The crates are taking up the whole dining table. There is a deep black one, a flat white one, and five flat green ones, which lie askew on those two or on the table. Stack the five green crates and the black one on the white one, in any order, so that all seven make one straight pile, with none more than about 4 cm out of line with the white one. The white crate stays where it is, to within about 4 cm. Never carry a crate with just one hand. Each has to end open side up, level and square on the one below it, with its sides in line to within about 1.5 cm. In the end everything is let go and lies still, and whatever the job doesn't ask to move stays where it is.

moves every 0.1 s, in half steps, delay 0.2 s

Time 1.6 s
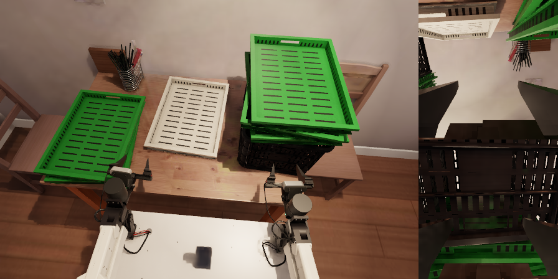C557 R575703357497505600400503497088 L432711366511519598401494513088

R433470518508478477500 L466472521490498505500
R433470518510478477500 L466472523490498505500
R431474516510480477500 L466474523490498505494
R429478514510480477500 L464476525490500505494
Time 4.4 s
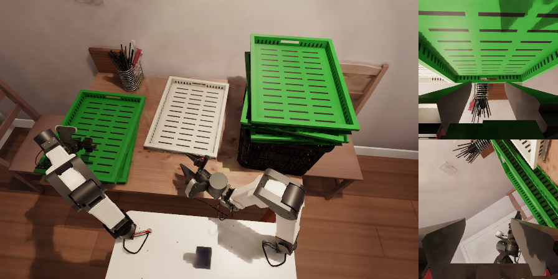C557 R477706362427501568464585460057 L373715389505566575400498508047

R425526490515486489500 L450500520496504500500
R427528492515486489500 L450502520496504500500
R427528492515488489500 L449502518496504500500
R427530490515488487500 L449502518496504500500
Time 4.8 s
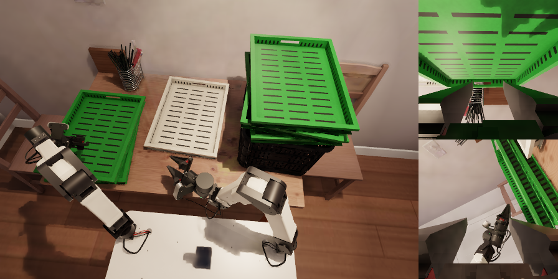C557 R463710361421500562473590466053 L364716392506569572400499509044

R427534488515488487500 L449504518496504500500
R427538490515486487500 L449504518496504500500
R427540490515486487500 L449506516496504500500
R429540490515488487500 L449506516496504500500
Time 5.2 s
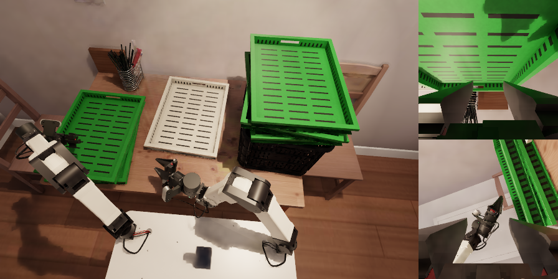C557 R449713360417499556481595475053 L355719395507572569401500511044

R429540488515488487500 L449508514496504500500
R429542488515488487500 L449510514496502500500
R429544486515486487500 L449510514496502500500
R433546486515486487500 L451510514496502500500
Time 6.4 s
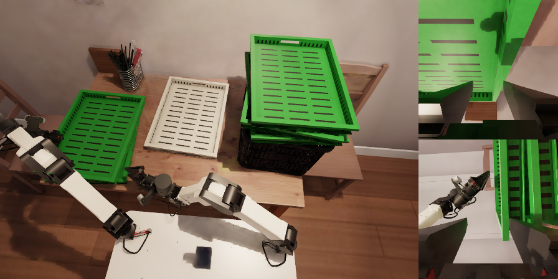C557 R421724357409499540497600497053 L335724400509576564401501512044

R483526493501496494500 L486502503
R483526491502496496500 L486502503
R485528491502496496500 L484502503
R489526493 L486502503
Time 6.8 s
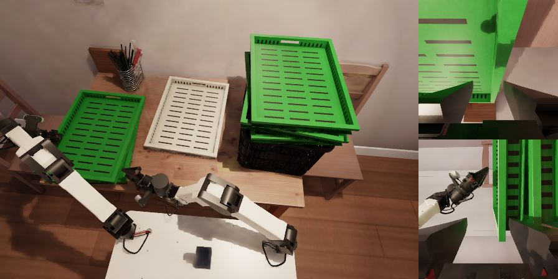C557 R418725357408499538499600499053 L333725401509577563401501513044

R494522495 L490500503
R498518496 L494500502
R498518496 L496498502
R499520494 L494498502
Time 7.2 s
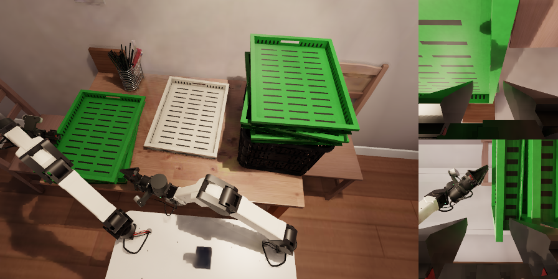C557 R416726356407499538499600500053 L332725401509577563401502513044

R500520496 L494498502
R500516496
R500508496
hold
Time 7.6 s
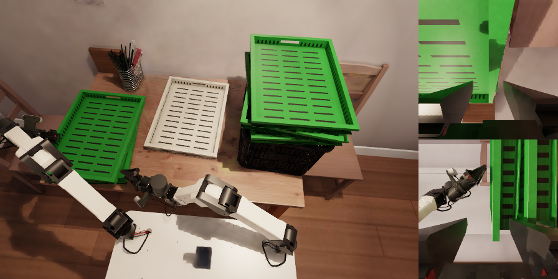C557 R416728356407501537501600500053 L332725401509577563401501513044

hold
hold
hold
R486496501 L496514498
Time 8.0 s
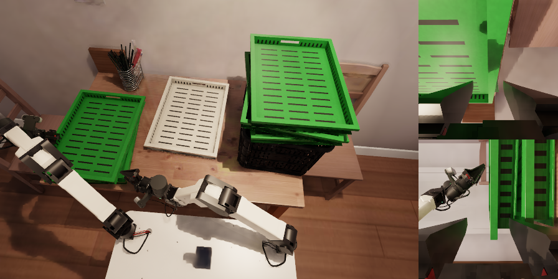C557 R416728356407501537501600500053 L332725401509577563401501513044

R476492502 L492526497
R478492500 L492526497498498500500
R482496502 L496522502
R484500505 L499520506
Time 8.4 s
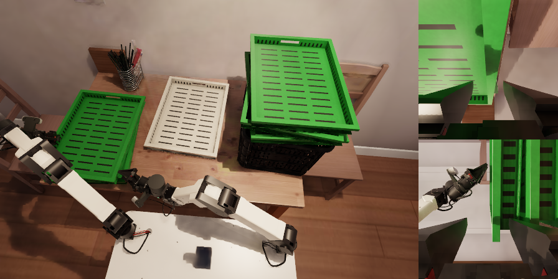C557 R413727355407500536500600500053 L331728401509577563401502513044

R485500507 L501522506
R488500505 L500520504
R488500505 L500518504
R488500505 L498520504
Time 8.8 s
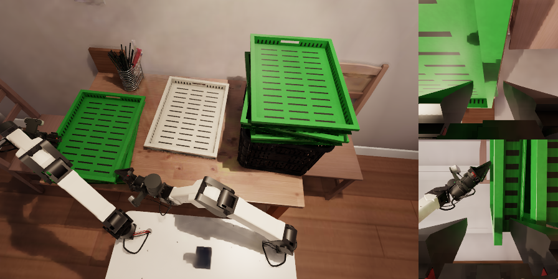C557 R410727356407501536501600499053 L331730402509577564401501513044

R486500505 L501520506
R492500505500502500460 L500514504498498500460
R496500502500500500460 L500510502498498500460
R500500504500502500461 L500506500498498500469
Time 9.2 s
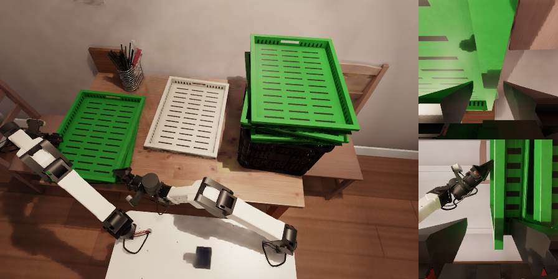C557 R408727356407501536501600499039 L331733403509577564401501513030

R500490504502502504480 L502506500498498500484
R500484504502502506490 L502506500498500500484
R498482502502500506490 L502506498498500500484
R498484502502500504490 L502506500
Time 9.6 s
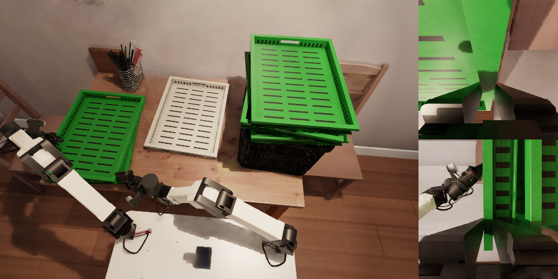C557 R408730356407503536503600499011 L330733403509576564401501512016

R500484502 L502506498
R500486502 L502506498
R500486502 L500506498
R500486502 L500504498
R500488502 L500504498
R500490502 L500504498
R500490502
R500492502
R500492502
R500494502
R500494500
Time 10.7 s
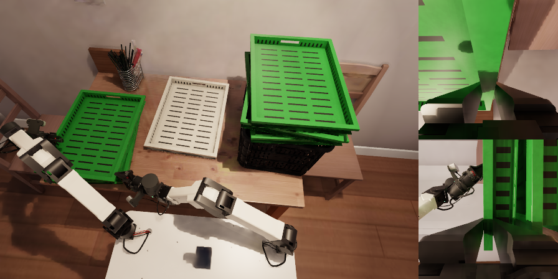C557 R408729356407502536502600499011 L330733403509576564401501512016

R500494500
R500496502
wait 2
R500486500 L502490498
R502474500 L502478500
R512460499 L512464499
R520454498504502502490 L522452498502500500490
R538462495504504502490 L542456500504502500490
R554474495506504501490 L561466505506504499490
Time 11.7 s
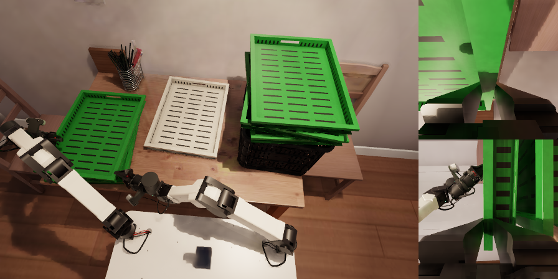C557 R410724356407504536503600497011 L332730402509578562401501512016

R564484495506506501490 L571476508506504499490
R568490494508506503490 L575478510506504501490
R568490494508506503490 L575478510506504501490
R568490494508506503490 L575480510506504499490
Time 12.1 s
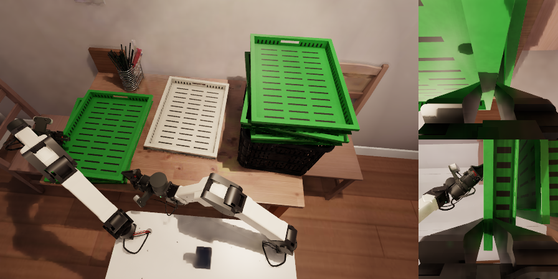C557 R421722354407504538503600496011 L344728401510578562401502514016

R566490494506504501490 L575482508506504499490
R568490492508504501490 L575482506506504499490
R568490492508504503490 L575480506506504499490
R568492492508506503490 L575480508508504499490
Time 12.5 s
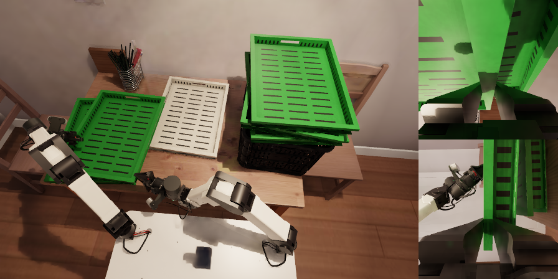C557 R434722352408504540503600496011 L358728401511578561401501516016

R566492494508506501490 L575482508508504499490
R568490494508506501490 L575482508508504499490
R568490496508506501490 L577480510506504499490
R568490496508506503490 L577482510506504499490
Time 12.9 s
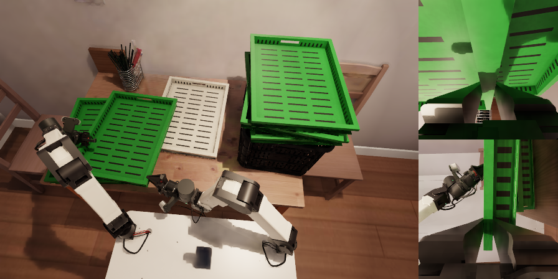C557 R447722350409504542502600496011 L372728401512578561402501519016

R568492496508506501490 L575484508506504499490
R568492494508504501490 L575484506506504498490
R568490498508504501490 L575484510506504498490
R568490500508506501490 L575484512506504499490
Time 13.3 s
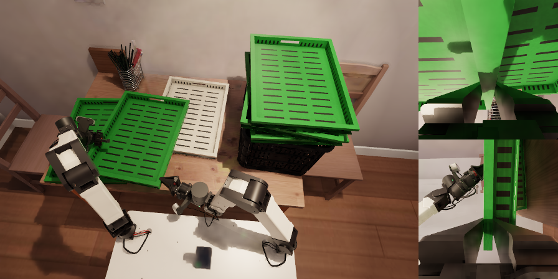C557 R460722348410504544502600496011 L386728401514578561402501521016

R567492504508506501490 L576484518506504499490
R565492511508506501490 L574484522506504499490
R562492523506504499490 L569486532506504498490
R559492531506504496490 L566486541506504498490
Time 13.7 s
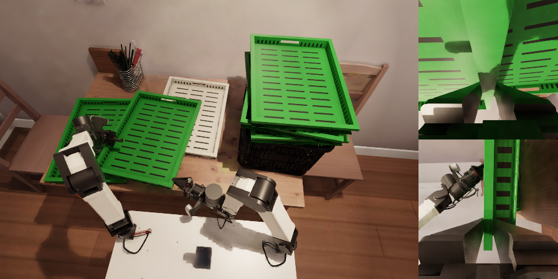C557 R473722349411503546502600496011 L400728403515578560403501524016

R554494540506506496490 L561486551506504498490
R548498546506506498490 L557484557506504499490
R542500551508506497490 L551484562506502499490
R541500555508504497490 L548484564506502499490
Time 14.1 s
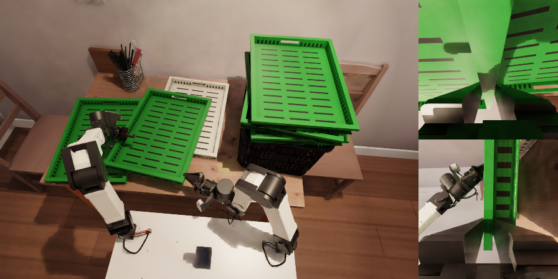C557 R483721355412505548503600495011 L411729411517578560403501526016

R539500557508504499490 L546486566506502498490
R537500557508504499490 L544486567506502498490
R535500557510504499490 L544486569506504498490
R535498557510504501490 L544484569506504498490
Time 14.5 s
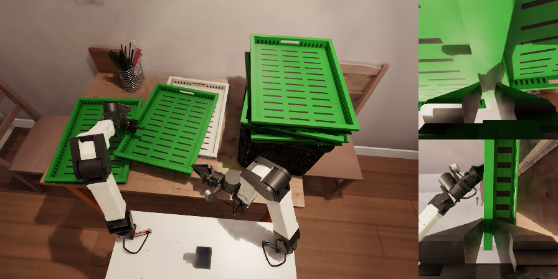C557 R490722365413504549502600495011 L420729422517578560404501527016

R533498553510504501490 L539486563
R528496546510504501490 L534486551
R521494534508502501490 L525486540
R516496527508502501490 L521488532
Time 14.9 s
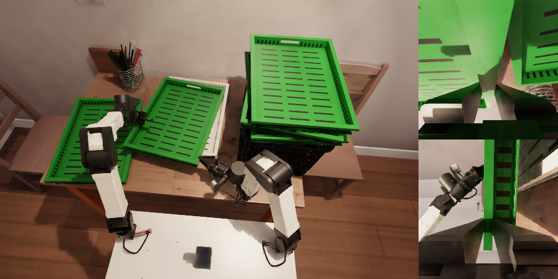C557 R496723376414503551501600496011 L427729434518577561404500529016

R512498523508502499490 L518490529
R512500519508502499490 L518490527
R509500515508502499490 L516488523504502498490
R505498510508502499490 L509488515
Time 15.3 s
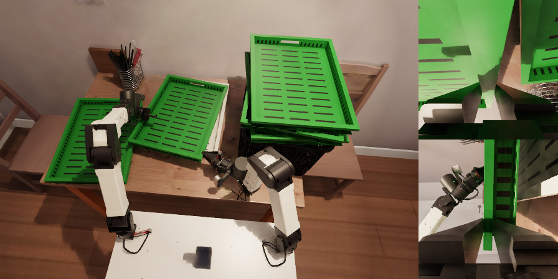C557 R499723380415502552500600496011 L430730438519577560404501529016

R505500508508500497490 L509490513
R507504509506500498490 L509494513
R505506510506500498490 L511496515
R505508508506500498490 L511498515
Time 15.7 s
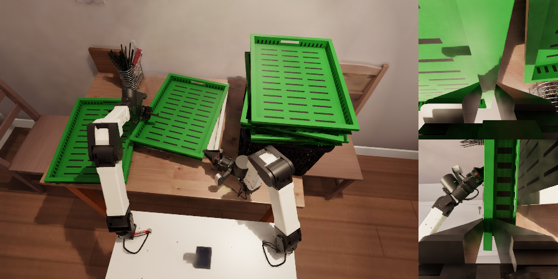C557 R500723382415502553500600497011 L431730441519577561404501529016

R504506506 L509496511
L506494505
L504492504
L504492502
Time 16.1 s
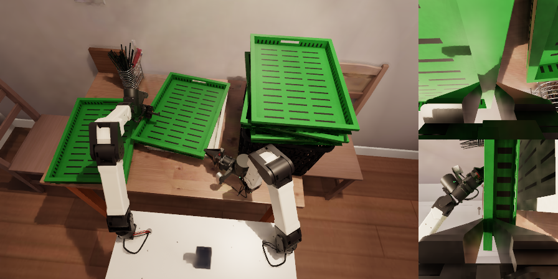C557 R501724384415502553501600498011 L432731442519577561404501529017

L504494502
L504492502
L502492502
L502494502
L502494502
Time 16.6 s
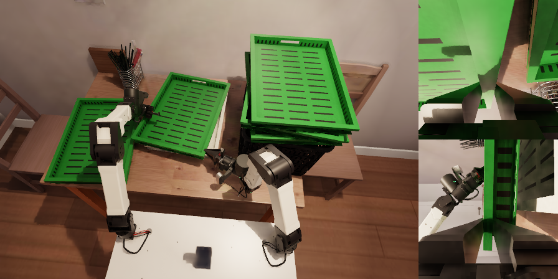C557 R501724384415502553501600498011 L432731442519577561404501529017

L502494502
L502496502
hold
hold
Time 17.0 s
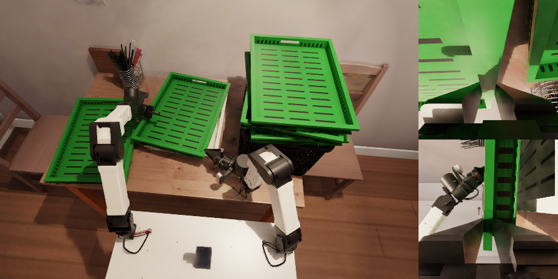C557 R501724384415501553501600499011 L432731442519577561404501530017

R500508498 L498502502
R500514496498498498490 L498508502498498500490
R500520496 L496512502
R499524494494496497490 L494514502
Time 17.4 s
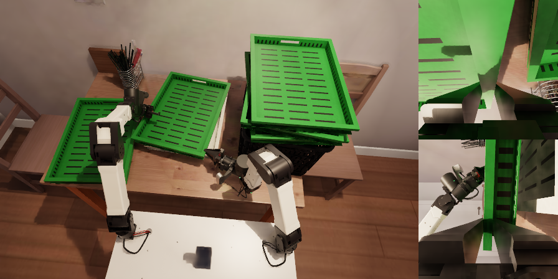C557 R501725384415501553501600500012 L432731443520577561405501530016

R499518494494496497540 L494510502
R500514496492498497540 L494506502
R500518496488498499533 L496504502
R502528498482500498513 L494504502
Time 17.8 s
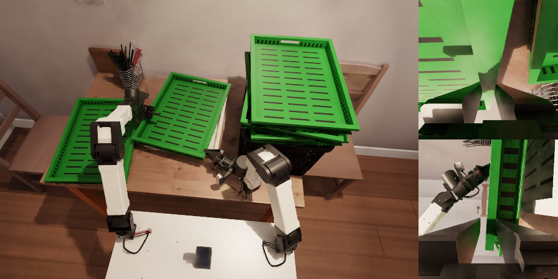C557 R501724383415499552502600506039 L432732443520577561405501530016

R502532498482500498500 L494504502
R502532498480500498500 L494504502
R502530498482500498500 L496504500
R502524498486500497500 L496502500
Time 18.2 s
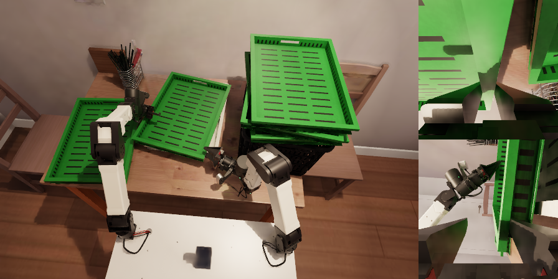C557 R501724384415499552502600505052 L432732443520577561405501530016

R511518491490500497500
R523512486494498497500
R524504480494500497500
R522500472492500497500
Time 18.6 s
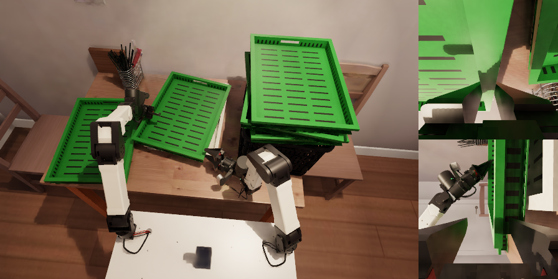C557 R503728382415504552504600498052 L432733443520577561405500530016

R499504460482508500500
R482510453472514500500
R469510464466520501500
R470508482464524501500
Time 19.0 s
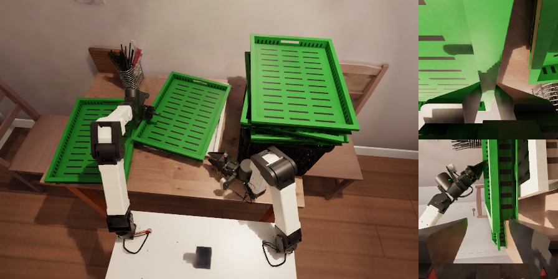C557 R504728375417510555504599489052 L432733443520577561405500530016

R470508497462526501500
R468508505462526501500
R469508511462526501500
R469508513462526499500
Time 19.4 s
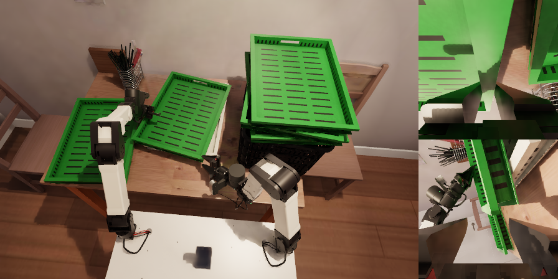C557 R497727374426521564500595468052 L432733443520577561405500530016

R475506510464524497495
R479506508464524497495
R484506505463524495500
R488504501463524493500
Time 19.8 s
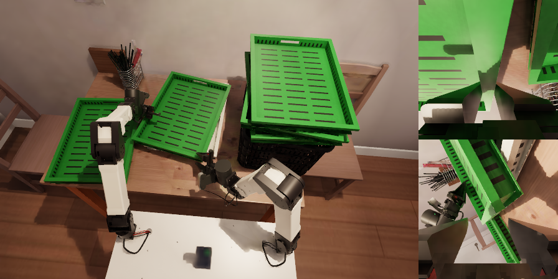C557 R492727376437536569493586449048 L432733443520577561405500530016

R494502499463524493500
R498500496463524491500
R502498496463524491500
R503496494463524491500
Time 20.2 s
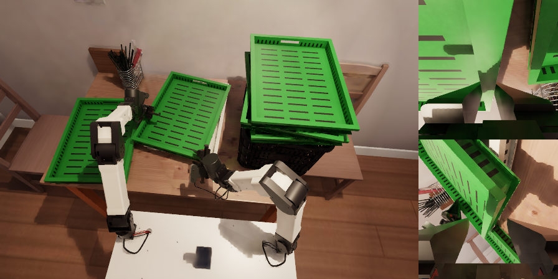C557 R490727377449553568487573433048 L432733443520577561405501530016

R503498492463522491500
R505496492465522491500
R505500492469520493500
R503502492471518492500
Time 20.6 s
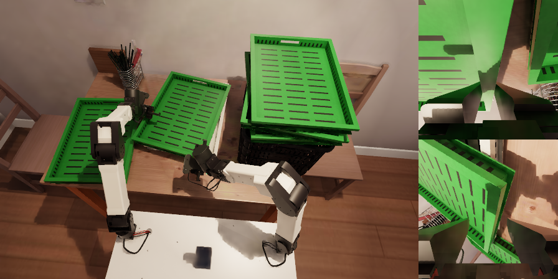C557 R490724377462569562479559422048 L432733443520577561405501530016

R501504492482510496500
R501504492492502499500
R499504494
R496500496
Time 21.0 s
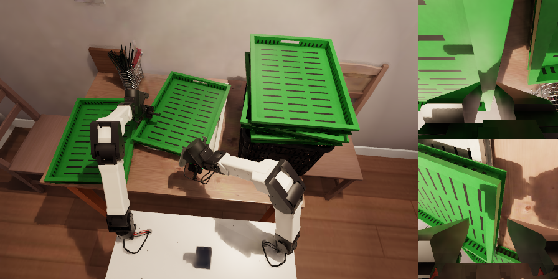C557 R491724376469577556474550417048 L432733443520577561405501530016

R494496499
R494496501
R494496501
R496496500
hold
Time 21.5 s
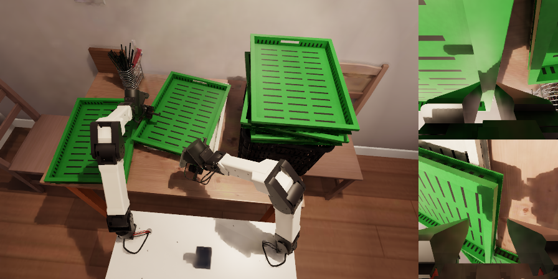C557 R491725376469577556475550417048 L432733443520577561405501530016

hold
hold
R495510508
R491520517
R493522517
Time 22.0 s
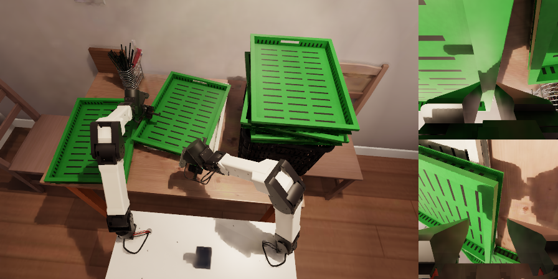C557 R490724376468577556475550417048 L432733443520577561405501530016

R497520512
R497516512
R499518510
R499516508
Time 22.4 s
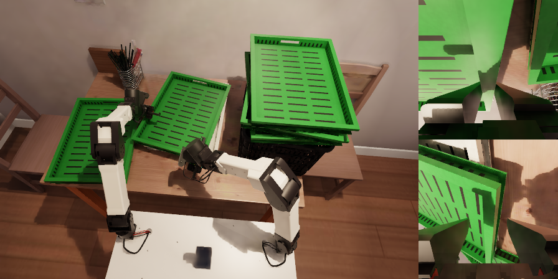C557 R489728379468577556475550417048 L432733443520577561405501530016

R499516508
R499518510
R501518510
R501512506
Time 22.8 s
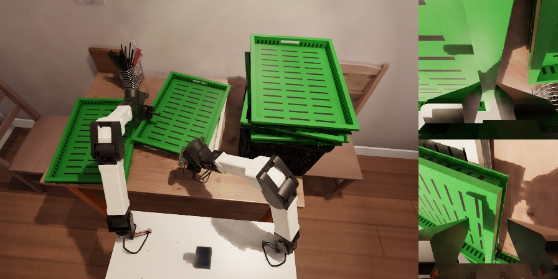C557 R489730380468577556475550417048 L432733443520577561405501530016

R500508502498502498460
R500506500498502498460
R504508500498502498466
R504504502500502500481
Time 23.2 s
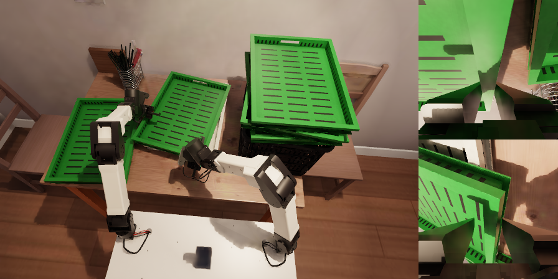C557 R488731381468577555475549416020 L432733443519577561404501529016

R504504502500502500481
R504504502500502500481
R504502502
hold
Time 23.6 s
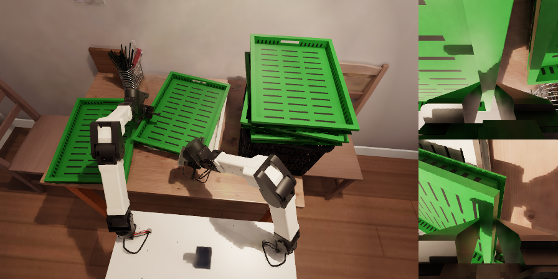C557 R488732381468577555475549416020 L432733443519577561404501529016

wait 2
R508494503500500498490 L504492500500498500490
R513486507502498498490 L506484499500496500490
R525484512502494498490 L512482499502494500490
R536484519502492498490 L516482501502492500490
R540488525504490498490 L520484504504490498490
R538490525506492498490 L523484506504490498490
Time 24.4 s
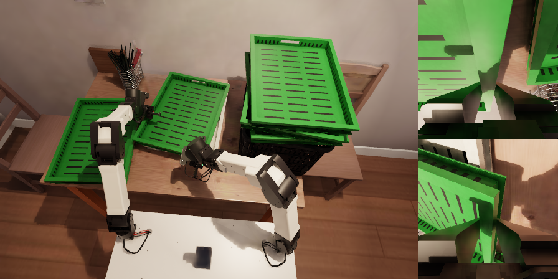C557 R491731382466578553478548415020 L433732442517578560403501526016

R532492523506494496490 L519484506506494498490
R528490522506496496490 L517486507506494498490
R524490520506496498490 L515484509506494498490
R522490518506496498490 L517484509506496499490
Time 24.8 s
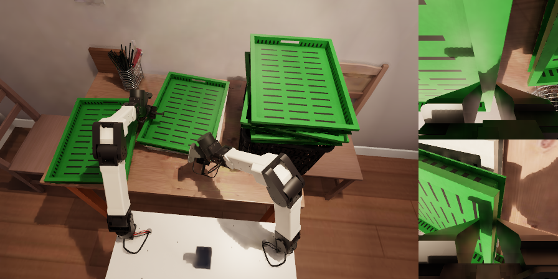C557 R496730384464578551482548414020 L435732441513578561402501521016

R517490517506496498490 L515484509506498498490
R517490517506496498490 L513484509506498498490
R517490517506496499490 L515484509506498498490
R517490517506496499490 L515484509506498499490
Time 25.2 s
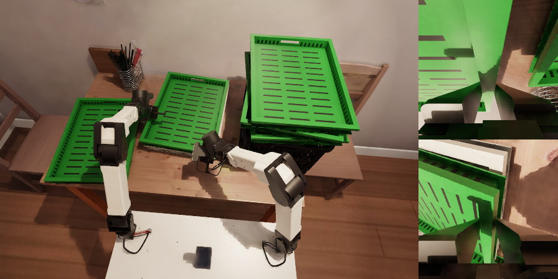C557 R499731386463578550485548414020 L437732441512578561402501518016

R513488515506498499490 L511482509506498499490
R507488511 L509482509506500499490
R505488510 L507482507506500498490
R503488510 L507484507506500499490
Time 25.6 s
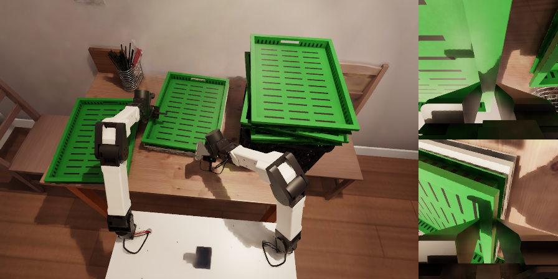C557 R501731387462578549486548413020 L438732441511579561401501516016

R503488510 L507484509506500499490
R503488510 L507484509506500499490
R503488508 L507486507506502498490
R501490508 L505488508506502498490
R501492506 L503490508
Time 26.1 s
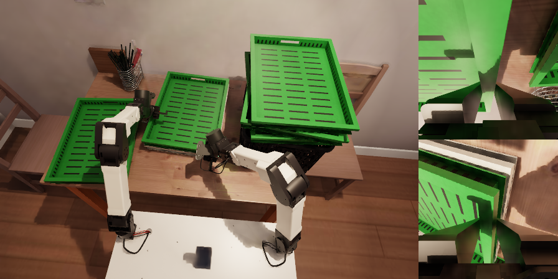C557 R502730387462578550486549414020 L438732441510578561401500516016

R498496504 L502496506
R498496502 L502498504
R498496502 L500498502
hold
